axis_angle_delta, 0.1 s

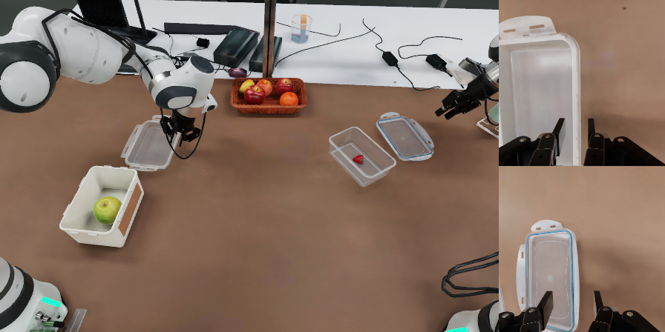R 712 -638 103, 4 46 -89, 25 -86 -44, 50. L 572 296 47, 4 37 -93, -5 -93 -37, 29. Camera -186 -20 863, 63 5 -78, 7 -100 0

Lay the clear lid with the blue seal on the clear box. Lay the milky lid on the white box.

right position: 0.0 0.7 -1.2; gripper: 3.5
left position: 0.0 0.0 0.0; gripper: 2.8
